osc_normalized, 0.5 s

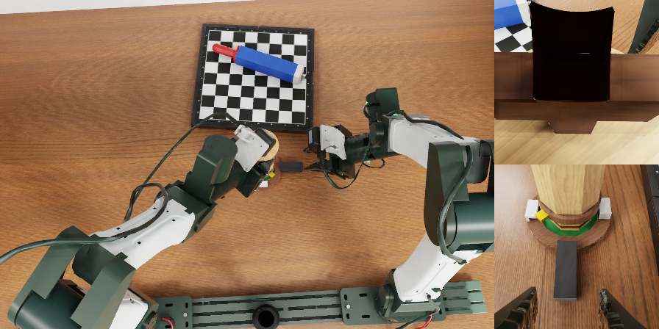R 305 -113 52, 5 80 -59, 100 -6 1, 40. L 306 -4 99, 56 -61 -57, -73 -68 0, 53. Camera 8 26 895, 33 0 -94, -5 -100 -1

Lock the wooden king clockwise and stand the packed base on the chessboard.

[0.001, 0.002, -0.001, 0.000, 0.000, 0.000, 0.15, 0.004, -0.002, -0.062, -0.017, -0.036, 0.001, 0.74]
